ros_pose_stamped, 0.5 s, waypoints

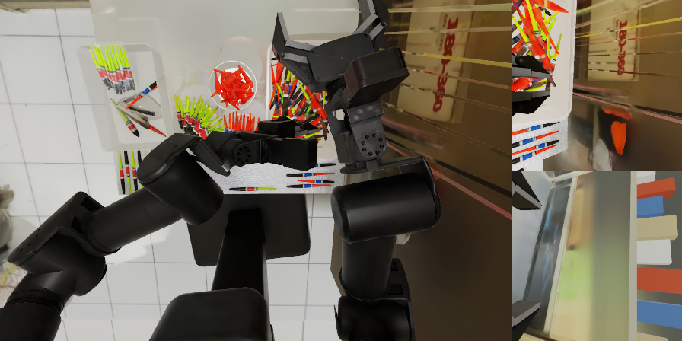R 461 -221 279, 96 15 -24, 15 -99 0, 107. L 246 -223 114, -8 -76 -64, -99 10 0, 17. Camera 344 -122 699, -26 4 -96, -13 -99 0
right_pose: {position: {x: 0.4611, y: -0.2207, z: 0.2795}, orientation: {x: -0.786, y: -0.058, z: -0.614, w: 0.048}}
right_gripper: {position: 0.1066}
left_pose: {position: {x: 0.2459, y: -0.2233, z: 0.1138}, orientation: {x: 0.608, y: -0.671, z: 0.284, w: 0.316}}
left_gripper: {position: 0.0166}

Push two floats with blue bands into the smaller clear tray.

left_pose: {position: {x: 0.1294, y: -0.2014, z: 0.1011}, orientation: {x: 0.602, y: -0.676, z: 0.281, w: 0.318}}
left_gripper: {position: 0.0673}
